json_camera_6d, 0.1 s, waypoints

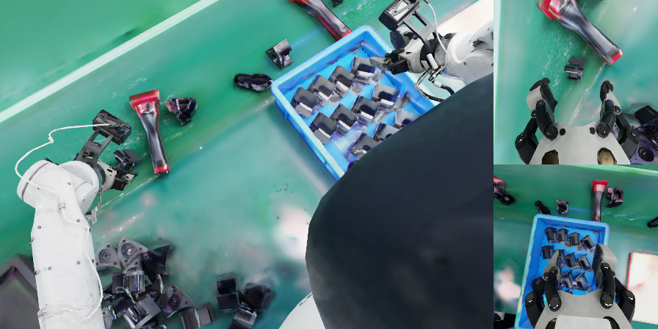R 281 -232 885, -50 -27 82, 71 -67 22, 61. L -289 2 942, 8 -19 98, 87 50 2, 87. Camera 992, 0 -30 -95
{"right": {"position": [0.281, -0.232, 0.885], "rotation": [-0.496, -0.692, -0.525, 0.709, -0.672, 0.216], "gripper": 0.061}, "left": {"position": [-0.289, 0.002, 0.942], "rotation": [0.490, -0.848, -0.203, 0.868, 0.495, 0.025], "gripper": 0.087}}

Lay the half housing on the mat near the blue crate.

{"right": {"position": [0.280, -0.232, 0.885], "rotation": [-0.494, -0.695, -0.523, 0.716, -0.666, 0.210], "gripper": 0.061}, "left": {"position": [-0.290, 0.001, 0.942], "rotation": [0.484, -0.851, -0.203, 0.872, 0.488, 0.036], "gripper": 0.085}}
